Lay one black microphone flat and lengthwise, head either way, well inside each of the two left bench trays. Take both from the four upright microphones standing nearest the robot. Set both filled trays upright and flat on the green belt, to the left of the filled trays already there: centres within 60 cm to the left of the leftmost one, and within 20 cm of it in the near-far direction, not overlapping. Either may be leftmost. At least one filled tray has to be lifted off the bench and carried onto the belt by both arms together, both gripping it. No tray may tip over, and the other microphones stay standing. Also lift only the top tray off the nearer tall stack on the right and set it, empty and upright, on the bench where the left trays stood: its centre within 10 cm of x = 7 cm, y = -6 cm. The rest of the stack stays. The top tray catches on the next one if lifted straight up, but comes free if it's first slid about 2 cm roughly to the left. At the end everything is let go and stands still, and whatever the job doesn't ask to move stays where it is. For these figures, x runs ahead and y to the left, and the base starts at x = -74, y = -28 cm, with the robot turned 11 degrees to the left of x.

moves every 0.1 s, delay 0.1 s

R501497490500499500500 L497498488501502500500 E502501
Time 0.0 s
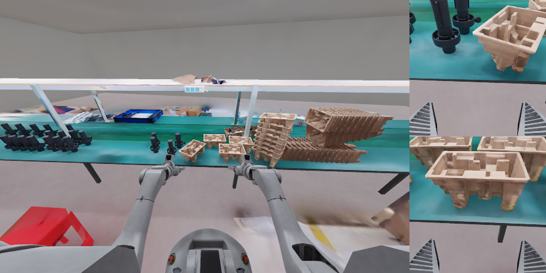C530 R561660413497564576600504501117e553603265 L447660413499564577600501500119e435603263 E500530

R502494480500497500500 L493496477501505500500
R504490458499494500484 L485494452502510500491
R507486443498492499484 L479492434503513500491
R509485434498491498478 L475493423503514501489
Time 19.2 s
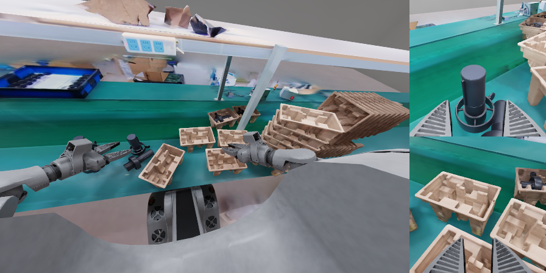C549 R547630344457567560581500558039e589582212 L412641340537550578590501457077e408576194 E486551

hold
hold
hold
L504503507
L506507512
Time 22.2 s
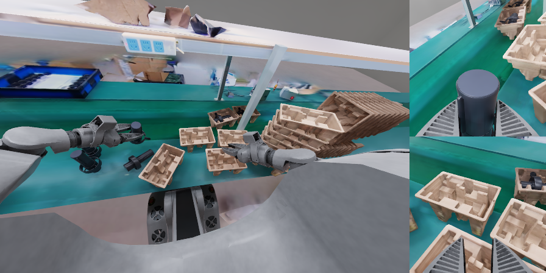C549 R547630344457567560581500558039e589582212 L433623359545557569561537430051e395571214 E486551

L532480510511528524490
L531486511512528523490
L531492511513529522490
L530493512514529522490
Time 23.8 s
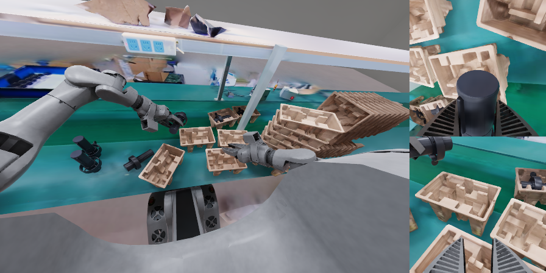C549 R547630344457567560581500558039e589582212 L483628369555579528416550522051e396555278 E486551

L528495511515533511490
L529498510515534511490
L532501507516536511490e517452537
L532499511518539511490e520446537
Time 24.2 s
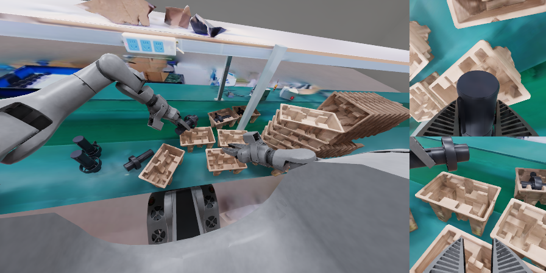C549 R547630344457567560581500558039e589582212 L492633369552583518429531563051e403544291 E486551

L528492518519538509490e524452532
L527490519517535507490
L525493515514528505490
L522495512511522504490
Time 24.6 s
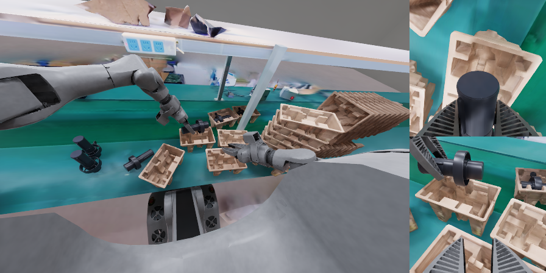C549 R547630344457567560581500558039e589582212 L500635374549586511465508593051e411531302 E486551

L516496508507515503490
L512495505505510501490
L507495504503505500490
L504496502
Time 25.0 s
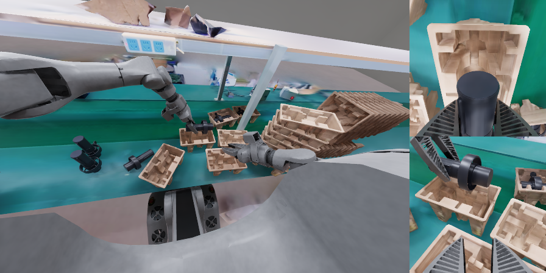C549 R547630344457567560581500558039e589582212 L504635375548587510480500598051e416528305 E486551

L503497502
L502497502
L502497502
L502497502
L502498501
hold
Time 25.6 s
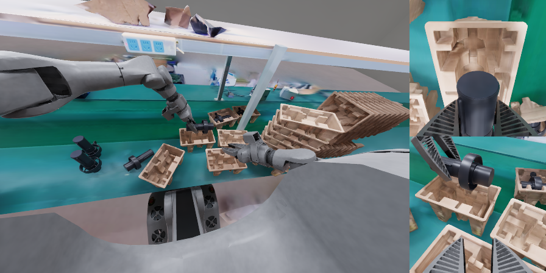C549 R547630344457567560581500558039e589582212 L504635376548587510480500598051e417528305 E486551

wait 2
L499510499
L497521499
L496533498
L497539498
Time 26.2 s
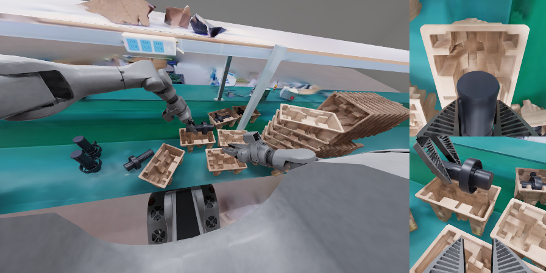C549 R547630344457567560581500558039e589582212 L503641376548587510480499598051e418531305 E486551

L499539497
L501537497
L502530498
L501526498
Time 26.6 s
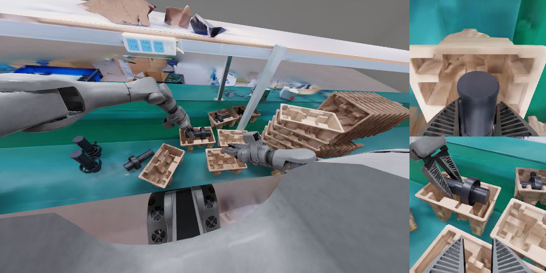C549 R547630344457567560581500558039e589582212 L503655376548587510480500598051e421538305 E486551

L501517498
L501512498
L501506499500500500514e504499502
L500504499500500500508e503497502
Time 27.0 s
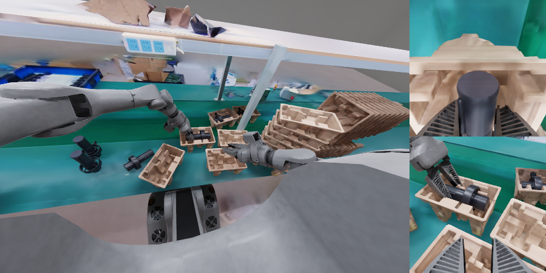C549 R547630344457567560581500558039e589582212 L503660375548587510480500598051e423540305 E486551

L501499501500500500507
L499500501
hold
L499501499
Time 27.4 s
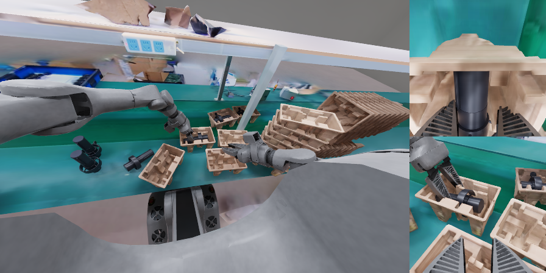C549 R547630344457567560581500558039e589582212 L503659376548587510480499598057e423539306 E486551

L499489498
L499478499
L498459494501500497500
L498445487501499495500
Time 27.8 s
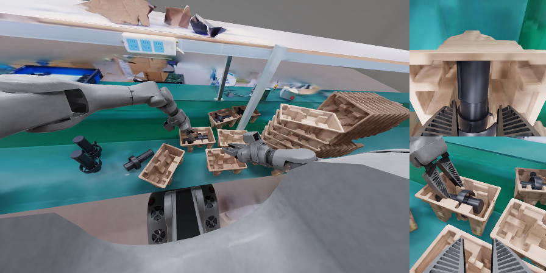C549 R547630344457567560581500558039e589582212 L504651374550586510481500598057e418536304 E486551

L494463475502499492491
L493485465503499489491
L493500468502499490493
L495502478501499493500
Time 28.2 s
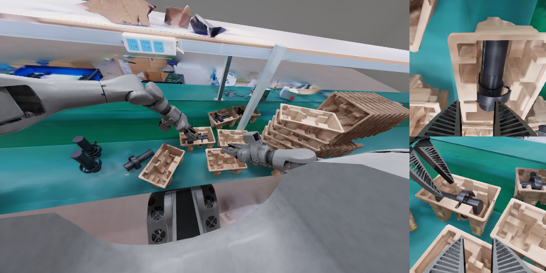C549 R547630344457567560581500558039e589582212 L503641363560579513480499598047e404534296 E486551

L498500491500500497500
L499500497
hold
hold
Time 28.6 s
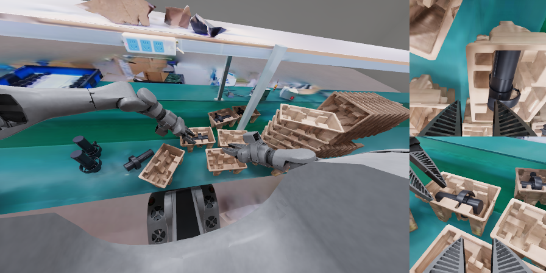C549 R547630344457567560581500558039e589582212 L502642360562577513480500598046e400536292 E486551

hold
L504509500
L508519501
L511532501
L513539501
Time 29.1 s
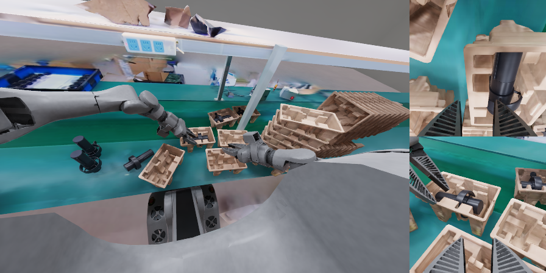C549 R547630344457567560581500558039e589582212 L505648361563577513480500598046e403539293 E486551

L512531499
L509520498
L504510499500500500460
L501505499500500500460
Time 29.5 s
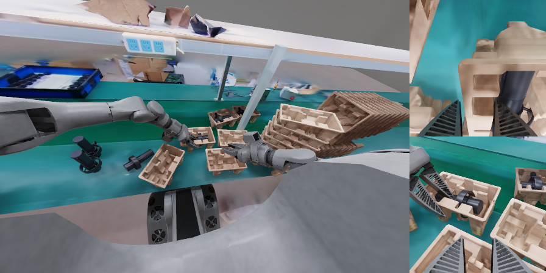C549 R547630344457567560581500558039e589582212 L508656361563577512480500598027e407544295 E486551

L499503500501500500473
L499503500501500501475
L499502500501499501475
L499503500500499501475
